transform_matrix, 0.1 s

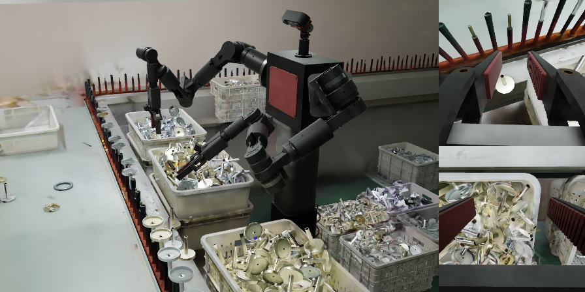R 435 -446 224, -2 -1 -100, -1 -100 1, 86. L 456 38 204, 73 -22 -65, -31 -95 -3, 34. Camera 904 1671 935, -33 -88 -34, -94 35 0
right matrix: 1.000 -0.011 -0.022 0.435 -0.012 -1.000 -0.012 -0.446 -0.021 0.013 -1.000 0.224; gripper: 0.086
left matrix: 0.612 -0.311 0.727 0.456 -0.221 -0.950 -0.221 0.038 0.759 -0.026 -0.651 0.204; gripper: 0.034

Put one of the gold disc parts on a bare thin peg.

right matrix: 1.000 -0.012 -0.021 0.435 -0.012 -1.000 -0.013 -0.446 -0.021 0.013 -1.000 0.224
left matrix: 0.614 -0.299 0.730 0.455 -0.210 -0.954 -0.215 0.044 0.761 -0.022 -0.648 0.205; gripper: 0.035
